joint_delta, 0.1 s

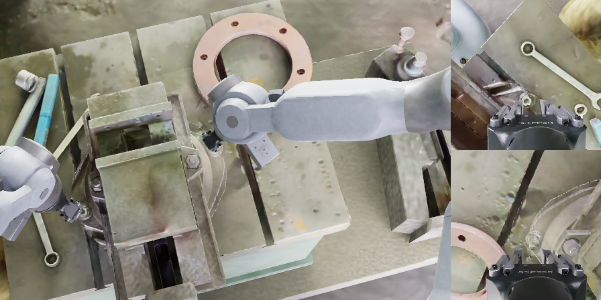R joints -150 -64 92 97 -37 32 -46, 508 -53 70, 24 11 -96, -41 91 0, 32. L joints 123 45 -55 -107 75 -44 1, 433 262 72, 6 -3 -100, 71 71 3, 31. Camera 97 35 1199, 32 -8 -94, -25 -97 0

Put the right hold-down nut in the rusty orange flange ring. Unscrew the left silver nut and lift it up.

R506491479496492493524499 L499538523513537524442499
